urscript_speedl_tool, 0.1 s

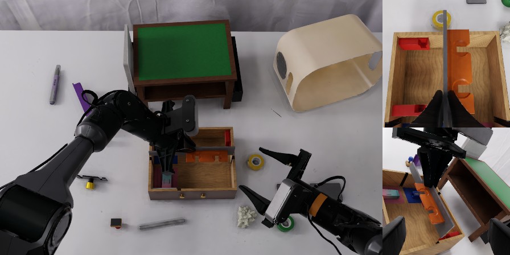R 131 796 303, -75 25 61, 44 -50 74, 80. L -5 849 379, 60 80 2, 1 1 -100, 4. Camera 972, 0 89 45, 100 0 0

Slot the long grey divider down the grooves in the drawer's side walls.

speedl(in_tool([0.000, 0.000, 0.000, 0.00, 0.00, 0.00]), a=5) # right
rq_move(51) # right
speedl(in_tool([0.000, 0.000, 0.000, 0.00, 0.00, 0.00]), a=5) # left
rq_move(255) # left
